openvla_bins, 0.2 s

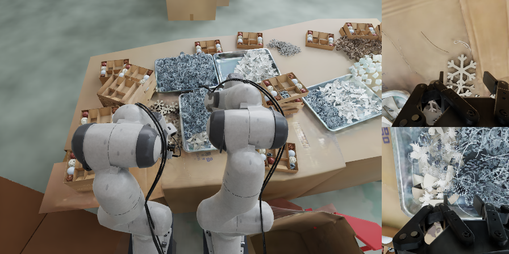R 203 -32 1255, 1 56 83, -13 -82 56, 50. L -149 146 1221, 2 55 83, -98 -14 12, 73. Camera 1142, -2 -54 -84

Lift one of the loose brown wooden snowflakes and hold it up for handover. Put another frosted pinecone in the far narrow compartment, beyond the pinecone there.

128 128 128 128 128 128 147 128 128 128 128 128 128 210
